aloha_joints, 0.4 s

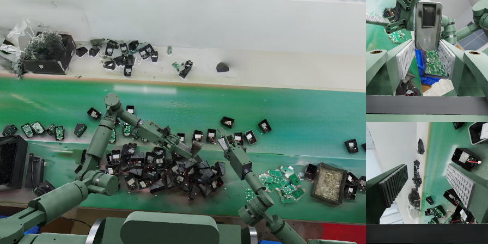R joints 98 -80 42 112 -21 -49 -52, 502 -168 149, 85 39 -36, -34 -12 -93, 59. L joints -130 -113 88 -54 -66 104 42, 392 -33 206, -43 -89 -12, -69 24 69, 36. Camera 2 -18 1183, 47 1 -88, 6 -100 1
[-2.277, -1.966, 1.539, -0.940, -1.151, 1.823, 0.734, 0.43, 1.718, -1.389, 0.726, 1.963, -0.367, -0.858, -0.914, 0.69]

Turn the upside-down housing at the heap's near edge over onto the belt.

[-2.295, -1.964, 1.536, -0.914, -1.158, 1.818, 0.742, 0.00, 1.385, -1.377, 0.985, 1.773, -0.848, 0.083, -0.989, 0.70]
